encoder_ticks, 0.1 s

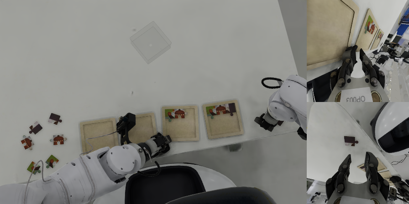R joints -57 -38 23 -80 140 12 -60, 358 -328 33, 2 -1 -100, -72 69 -2, 41. L joints 45 -67 18 -71 -54 1 2, 348 -20 16, 29 -65 -70, 29 -64 71, 6. Camera 131 59 1392, 24 -4 -97, -18 -98 0
1400,1613,2310,1134,3643,2187,1365,41,2561,1283,2249,1244,1438,2061,2076,6

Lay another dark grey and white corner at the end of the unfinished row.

1391,1628,2316,1151,3658,2189,1378,41,2561,1283,2249,1244,1438,2061,2076,8
